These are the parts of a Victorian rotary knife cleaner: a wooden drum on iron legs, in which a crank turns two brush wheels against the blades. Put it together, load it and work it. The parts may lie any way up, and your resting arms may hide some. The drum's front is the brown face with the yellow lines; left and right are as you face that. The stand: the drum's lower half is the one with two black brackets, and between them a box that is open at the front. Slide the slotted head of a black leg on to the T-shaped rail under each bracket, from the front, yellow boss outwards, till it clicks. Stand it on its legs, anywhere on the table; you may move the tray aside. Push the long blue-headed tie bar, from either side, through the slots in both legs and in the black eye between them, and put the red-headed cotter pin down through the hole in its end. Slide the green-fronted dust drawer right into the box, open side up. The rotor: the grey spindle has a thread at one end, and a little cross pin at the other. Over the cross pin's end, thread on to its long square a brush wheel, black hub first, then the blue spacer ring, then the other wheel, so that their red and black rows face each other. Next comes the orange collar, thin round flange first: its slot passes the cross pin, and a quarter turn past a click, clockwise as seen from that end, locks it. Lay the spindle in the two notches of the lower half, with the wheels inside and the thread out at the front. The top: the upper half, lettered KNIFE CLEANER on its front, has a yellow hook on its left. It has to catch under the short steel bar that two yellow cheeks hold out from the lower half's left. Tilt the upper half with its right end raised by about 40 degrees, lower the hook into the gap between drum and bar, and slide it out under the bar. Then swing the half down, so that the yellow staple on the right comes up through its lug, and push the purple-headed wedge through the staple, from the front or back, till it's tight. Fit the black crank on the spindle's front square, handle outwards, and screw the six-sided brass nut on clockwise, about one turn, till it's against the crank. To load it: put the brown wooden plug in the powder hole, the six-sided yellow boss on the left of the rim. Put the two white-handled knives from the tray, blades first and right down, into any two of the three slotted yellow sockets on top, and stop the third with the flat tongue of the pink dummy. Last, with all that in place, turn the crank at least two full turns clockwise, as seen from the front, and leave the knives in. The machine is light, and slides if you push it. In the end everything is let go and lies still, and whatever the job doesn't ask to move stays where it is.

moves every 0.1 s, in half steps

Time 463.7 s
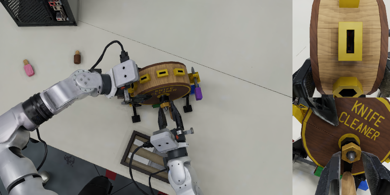C572 R513704311480500598589458518024e542706223 L504699322584551517520501402062e429673286

R499498498485498580490
R499498498485498580490
R499498496485498580490
R499498496485498580490
R499498496485498580490
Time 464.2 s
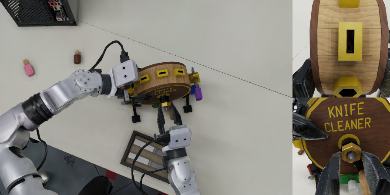C572 R513704311480500598596518520024e535710221 L504699321584551517519501402062e429673286

R499498496485498580490
R499498496486496579490
R499498496486496579490e459514495
R499498498485498580490e458512497
R499498498485498580490
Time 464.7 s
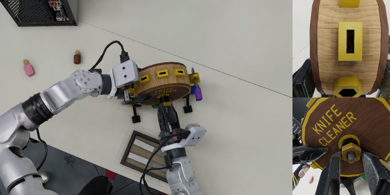C572 R513704311479500598568571515024e526713220 L504699321584551517519501402062e429673286

R499496498485498580490
R499498498485498580490
R499498498485498580490
R499498498485500581490
R499498498491500553490e486502497 Le500502500
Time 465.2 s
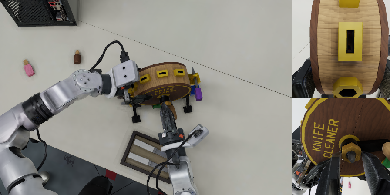C572 R513703311479500598519598504024e520714221 L504699321584551517519501402062e429673286

R501498497491500553490
R499498498495500535490
R499498498496500523490
R499498498499500509490
R499498498500502506490
